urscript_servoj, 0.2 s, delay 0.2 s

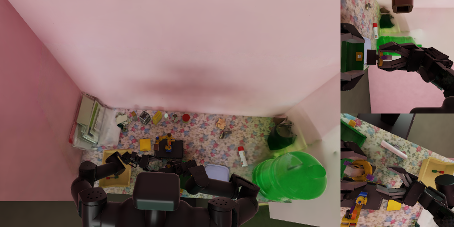R joints -23 -45 71 -146 37 65 68, 241 -37 190, 9 41 -91, 94 26 21, 45. L joints -32 38 -94 -66 55 -55 -55, 255 27 152, -20 -98 7, -98 21 1, 57. Camera 65 -43 1399, 40 2 -92, 6 -100 1
servoj([-0.4086, -0.7902, 1.2387, -2.5568, 0.6409, 1.1397, 1.1882]) # right
rq_move(146) # right
servoj([-0.5581, 0.6568, -1.6412, -1.1468, 0.9554, -0.9528, -0.9586]) # left
rq_move(118) # left

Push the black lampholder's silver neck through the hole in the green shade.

servoj([-0.4064, -0.7929, 1.2329, -2.5570, 0.6369, 1.1355, 1.1858]) # right
rq_move(254) # right
servoj([-0.5663, 0.6534, -1.6514, -1.1870, 0.8950, -0.9262, -0.8759]) # left
rq_move(117) # left
